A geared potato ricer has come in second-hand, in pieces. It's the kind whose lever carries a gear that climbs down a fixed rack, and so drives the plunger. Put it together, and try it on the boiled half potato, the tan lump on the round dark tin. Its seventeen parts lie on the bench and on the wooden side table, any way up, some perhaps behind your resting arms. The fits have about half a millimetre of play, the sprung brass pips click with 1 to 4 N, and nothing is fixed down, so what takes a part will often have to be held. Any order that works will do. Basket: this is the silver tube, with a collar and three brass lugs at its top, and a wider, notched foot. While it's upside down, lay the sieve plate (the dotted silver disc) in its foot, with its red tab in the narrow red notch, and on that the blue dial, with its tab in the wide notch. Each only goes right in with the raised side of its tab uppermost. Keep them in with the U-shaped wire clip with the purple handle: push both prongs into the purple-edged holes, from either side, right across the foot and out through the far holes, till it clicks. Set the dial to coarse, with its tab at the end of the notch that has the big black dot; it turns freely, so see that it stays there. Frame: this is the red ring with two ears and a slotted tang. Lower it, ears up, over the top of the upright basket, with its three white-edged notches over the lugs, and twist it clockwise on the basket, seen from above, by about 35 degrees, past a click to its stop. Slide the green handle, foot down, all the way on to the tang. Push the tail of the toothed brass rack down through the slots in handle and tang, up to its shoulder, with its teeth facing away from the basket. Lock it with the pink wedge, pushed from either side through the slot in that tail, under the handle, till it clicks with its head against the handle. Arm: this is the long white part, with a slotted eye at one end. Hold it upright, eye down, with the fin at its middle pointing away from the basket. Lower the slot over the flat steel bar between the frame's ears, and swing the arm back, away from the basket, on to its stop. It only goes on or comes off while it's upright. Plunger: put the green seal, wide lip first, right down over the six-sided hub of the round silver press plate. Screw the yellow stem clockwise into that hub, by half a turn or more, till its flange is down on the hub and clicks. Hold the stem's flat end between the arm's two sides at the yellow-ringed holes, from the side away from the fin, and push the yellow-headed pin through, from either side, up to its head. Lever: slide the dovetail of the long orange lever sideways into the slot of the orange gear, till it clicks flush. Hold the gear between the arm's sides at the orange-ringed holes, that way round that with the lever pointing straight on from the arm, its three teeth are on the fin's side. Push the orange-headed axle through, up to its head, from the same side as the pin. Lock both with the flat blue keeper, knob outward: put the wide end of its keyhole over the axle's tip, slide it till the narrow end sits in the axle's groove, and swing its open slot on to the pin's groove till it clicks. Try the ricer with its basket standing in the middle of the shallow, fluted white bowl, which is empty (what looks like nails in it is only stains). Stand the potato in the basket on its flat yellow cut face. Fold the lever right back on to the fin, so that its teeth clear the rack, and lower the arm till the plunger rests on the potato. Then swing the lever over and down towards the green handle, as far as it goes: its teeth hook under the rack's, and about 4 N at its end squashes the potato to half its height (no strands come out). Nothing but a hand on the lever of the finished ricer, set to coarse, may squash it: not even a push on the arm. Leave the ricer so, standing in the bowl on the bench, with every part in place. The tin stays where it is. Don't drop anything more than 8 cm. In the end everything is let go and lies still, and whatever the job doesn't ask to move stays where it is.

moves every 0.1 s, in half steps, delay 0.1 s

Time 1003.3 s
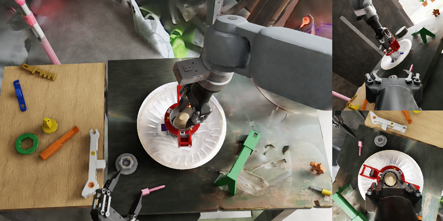C564 R509726351474596494467497594048e592619304 L480723313537525589558568456076e378650250

R502502500502500500496
R502502500502500500495
hold
hold
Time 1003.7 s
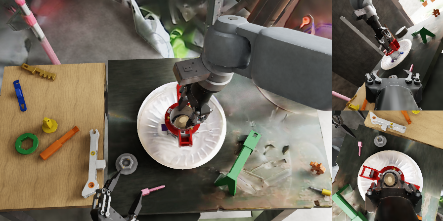C564 R509727352474596495467496594045e593619304 L480723313537525589558568456076e378650250

hold
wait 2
R502482500
R502464498
R505434495500496498500
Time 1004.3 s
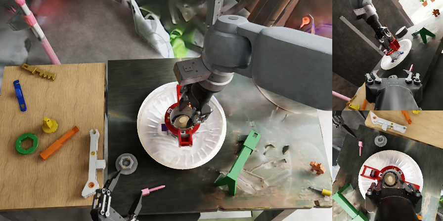C564 R510724351475597495467497594045e594616303 L480723313537525589558568456076e378650250

R507416491502492498500
R518422486511484493500e530454484
R531442474517476488500e536456482
R539464457516472486495
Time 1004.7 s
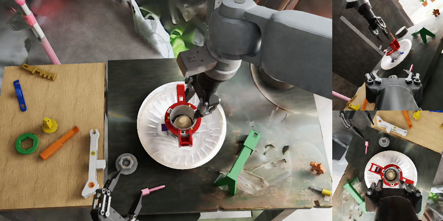C564 R515710349481598499457493590045e598607301 L480723313537525589558568456076e378650250

R551474454516470484495
R534490466509482491500
R534500466507484491500
R548508462511480487500
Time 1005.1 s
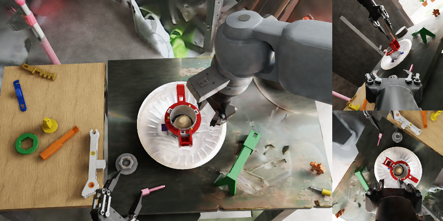C564 R523708343489599506444489582040e604600297 L480723313537525589558568456076e378650250

R540508465509482489500
R536516464507482489500
R546526462508478485500
R540526463507482487500
